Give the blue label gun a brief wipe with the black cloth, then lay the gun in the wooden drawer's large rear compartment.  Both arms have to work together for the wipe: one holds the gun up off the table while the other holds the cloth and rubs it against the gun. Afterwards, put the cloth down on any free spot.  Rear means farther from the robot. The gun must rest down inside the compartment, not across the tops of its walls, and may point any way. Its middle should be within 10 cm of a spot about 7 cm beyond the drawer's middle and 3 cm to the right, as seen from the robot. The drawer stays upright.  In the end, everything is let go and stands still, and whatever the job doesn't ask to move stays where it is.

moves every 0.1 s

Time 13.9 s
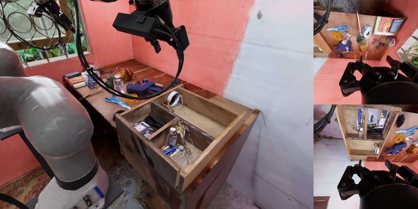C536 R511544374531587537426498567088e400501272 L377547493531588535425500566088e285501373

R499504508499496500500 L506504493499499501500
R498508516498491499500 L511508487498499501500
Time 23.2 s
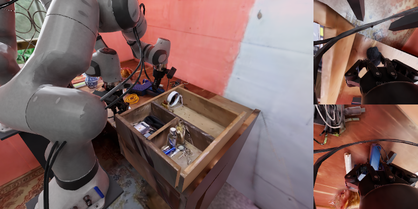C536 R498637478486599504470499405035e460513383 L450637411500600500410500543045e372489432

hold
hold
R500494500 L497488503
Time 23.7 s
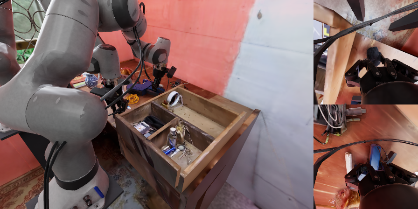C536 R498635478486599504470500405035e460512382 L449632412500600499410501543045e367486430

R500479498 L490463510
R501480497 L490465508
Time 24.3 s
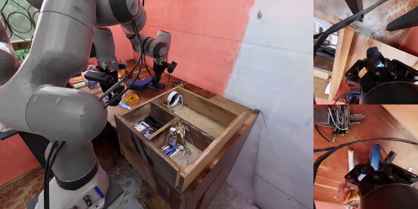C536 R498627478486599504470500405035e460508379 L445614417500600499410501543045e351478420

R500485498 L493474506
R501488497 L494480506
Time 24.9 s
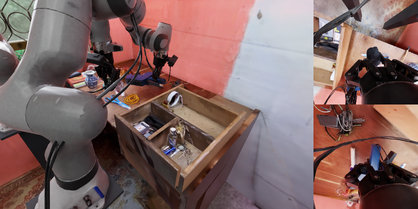C536 R498617477486599504470500405035e459503376 L441597425500600500410500545045e337475408

R501483496 L496473524500502500490
R502482494500503500490 L497475527500504500490
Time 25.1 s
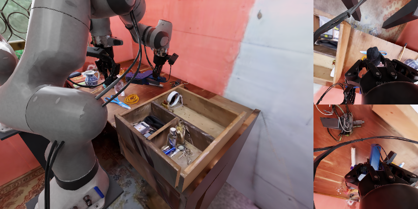C536 R499614476486599504469500405035e459502375 L440592430500600500411500546045e335475407

R502482493500505500490 L497477528500505500490
R503483492500505500490 L499480531500504500490
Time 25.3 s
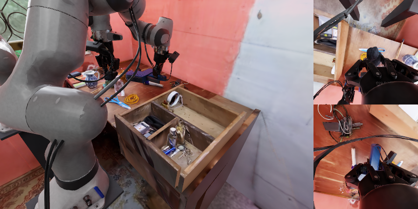C536 R500611475486599505465500406035e459500373 L440588436500600500413500549045e333475407

R502486491500505501490 L501484534500504500490
R503488490500505501490 L501488533500505501490
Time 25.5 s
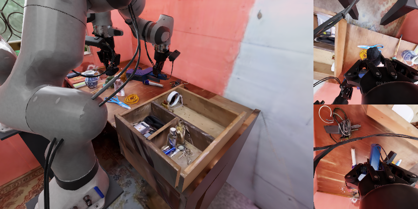C536 R500608474486599505462499407035e458498371 L440585443500600500415500552045e334475408

R503489490501506501490 L502491535500506501490
R503490491501506500490 L505493536500506501490
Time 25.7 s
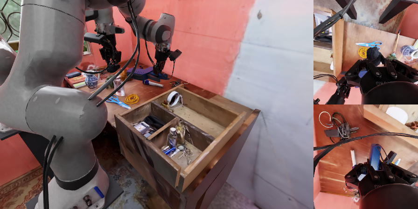C536 R501607472486599506458500409035e458496369 L441584450500600500417500556045e336475411

R502492492501506500490 L505494536500506500490
R502494491500506500490 L506495535500506500490
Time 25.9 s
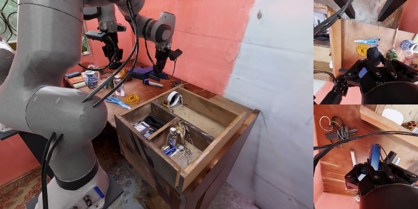C536 R502606471486599507455500410035e458495368 L442583456500600500419500559045e337475413

R501495495500504501490 L503497521500503500490
R502495495501504501490 L508498519501503501490
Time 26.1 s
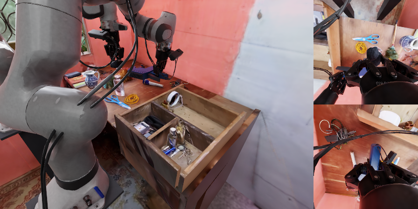C536 R502605469486599507452499412034e458494367 L443583462500600499421500561045e340475417

R502495494501505501490 L512497524501505501490
R503495490501506500490 L516497535500506500490
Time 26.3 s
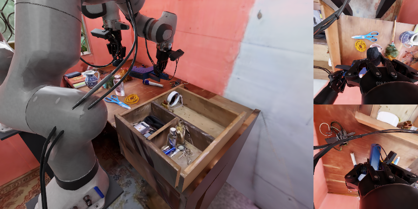C536 R503605468486599508450500414034e458494366 L445582465500600501423500564045e341475419

R502494491501506500490 L520500533499505500490
R502495492501506500490 L525499525500505500490
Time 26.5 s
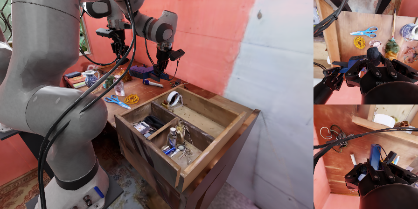C536 R504604466486599509445500416034e458492364 L450583474501600499426501567045e346477426

R503497492500506501490 L529499521501505501490
R503497492501506501490 L531501519501504501490
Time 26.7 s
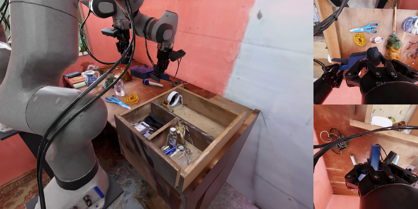C536 R504604464486599509442499419034e458491363 L456583478501600500429501570045e351479432

R503496492501506501490 L533502515
R502496492501505500490 L532502510500502501490
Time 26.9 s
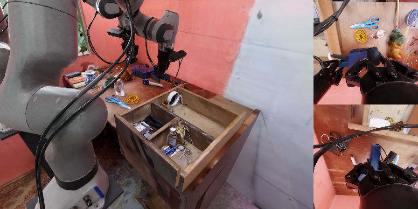C536 R505603463486599510439500421034e457491363 L461584480501600500430501571045e355481436

R501497494500503500490 L520499507
R501497496501503500490 L516499506
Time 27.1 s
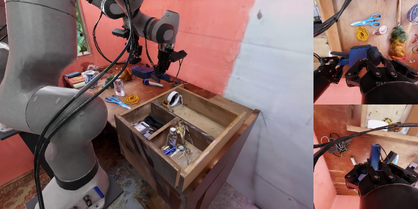C536 R505603462487599510437500422034e457490361 L467584482500600499431501572045e359484440

R501497496501504500490 L515499504501501500490
R501497496501503501490 L517501502
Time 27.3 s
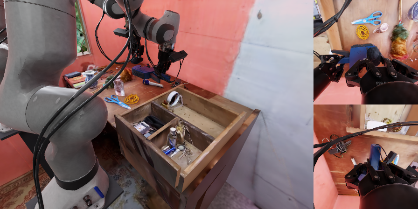C536 R506603461487599511435500424034e457489361 L470585482501600499431501573045e361485441

R500497496500502501490 L514502503
R500498498 L510500504
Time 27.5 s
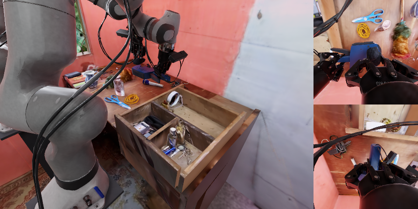C536 R506603461486598511435499424034e457489360 L473585483501600499432501573045e363487443

R501498498500502500490 L508498503
R500497498 L507499502
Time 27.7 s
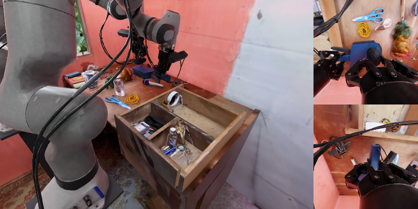C536 R506603460486598511434499425034e457489360 L474585483501600499432501573045e365488443

R501497497501502500490 L507499502501501501490
R500497497 L508499502
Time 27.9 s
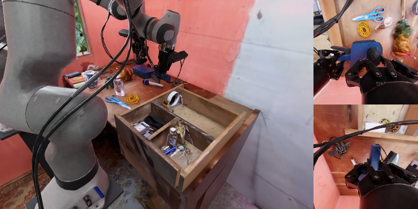C536 R506603460487598511433500426034e457489360 L476585483500600499432501574045e366489444

R500498498 L507499502
R499498499 L504499502
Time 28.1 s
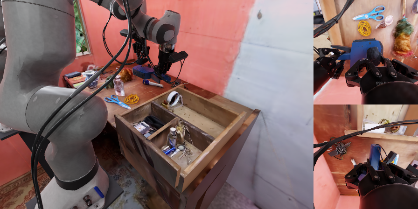C536 R506603460487598511433500426034e457488360 L477586484500600499432501574045e367490445

R500498500
R500498500 L500498501
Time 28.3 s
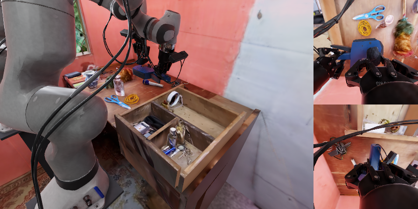C536 R506603460487598512433500426034e457488360 L477586484500600499432501574045e367490445

R500498500 L499498501
R500498500
R500498500
R499498500
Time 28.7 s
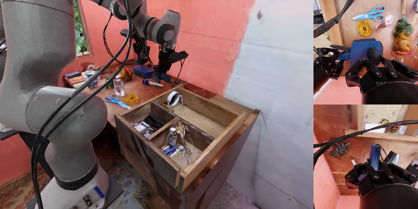C536 R507602460487598512433500426034e457488360 L477586484500600499432500574045e367490445

hold
hold
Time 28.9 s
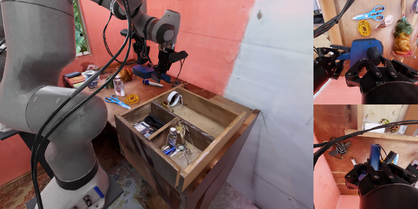C536 R506602460487598512433500426034e457488359 L477585484500600500432500574045e367490445

hold
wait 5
L501506500
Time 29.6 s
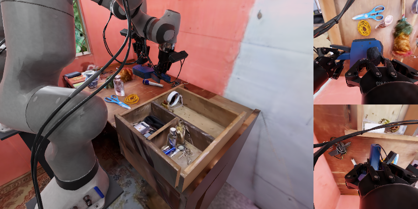C536 R506602460487598512433500426034e457488359 L477585484499600500432500574045e367490444

L501512499
L502514499
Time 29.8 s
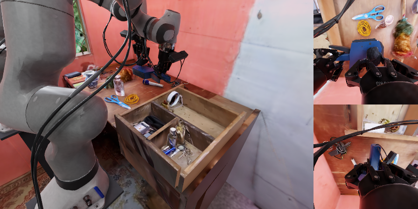C536 R506602460487598512433500426034e457488359 L477588484499600500432500574045e367490445

L502512500
L501506501
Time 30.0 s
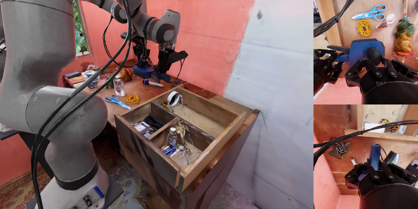C536 R506602460487598512433500426034e457488359 L477590484499600500432500574045e368491445

L501505501
L497504495
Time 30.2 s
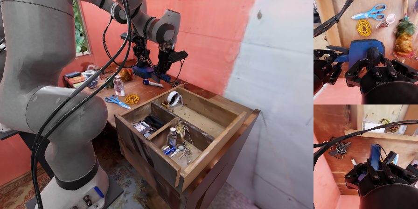C536 R506602460487598512433500426034e457488359 L477590484499600500432500574044e368490445

L491503489
L484501482
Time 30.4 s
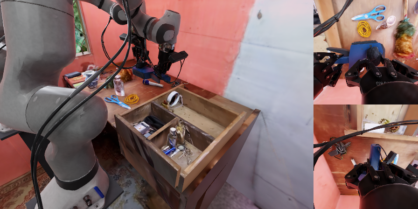C536 R506602459487598512433500426035e457488359 L475591481499600500432499574044e366489443

L480500478
L482501481
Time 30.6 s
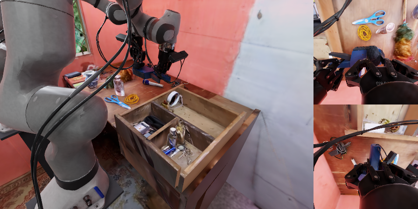C536 R506602460487598512433500426035e457488359 L471590477499600500432499574044e363486440

L486502485
L498502498
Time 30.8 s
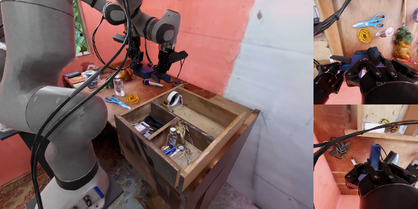C536 R506602460487598512433500426035e457488359 L468591475499600500432499574044e361484439

L509502508
L518502517
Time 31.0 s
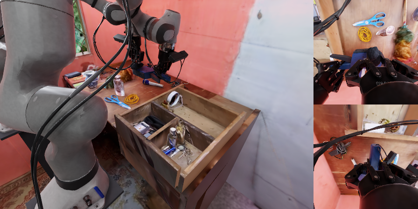C536 R506602460487598512433500426035e457488359 L470591477500600500432500573044e362486440

L521502521
L519501518
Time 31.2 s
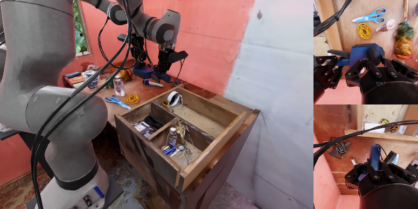C536 R506602460487598512433500426035e457488359 L473591480500600500432500573044e365488442

L516501515
L503501502
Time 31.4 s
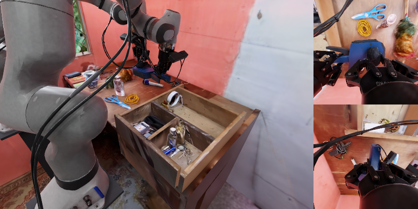C536 R506602460487598512433500426035e457488359 L477591483500600500432500573044e367490444

L493501492
L483501481
